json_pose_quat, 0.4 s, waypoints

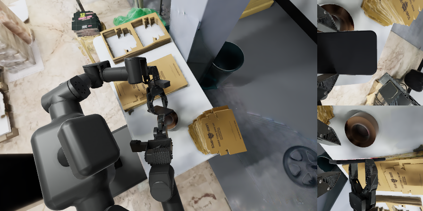R 329 30 282, 38 56 -74, 14 75 64, 54. L 343 99 189, -12 -78 -62, -92 -15 37, 80. Camera 242 -102 1030, 12 27 -96, 91 -42 0
{"right": {"position": [0.329, 0.030, 0.282], "rotation": [0.157, 0.132, 0.923, 0.326], "gripper": 0.054}, "left": {"position": [0.343, 0.099, 0.189], "rotation": [0.390, 0.734, -0.520, 0.197], "gripper": 0.080}}

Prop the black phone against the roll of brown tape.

{"right": {"position": [0.337, 0.038, 0.270], "rotation": [0.166, 0.118, 0.929, 0.310], "gripper": 0.053}, "left": {"position": [0.341, 0.098, 0.188], "rotation": [0.391, 0.733, -0.521, 0.196], "gripper": 0.039}}
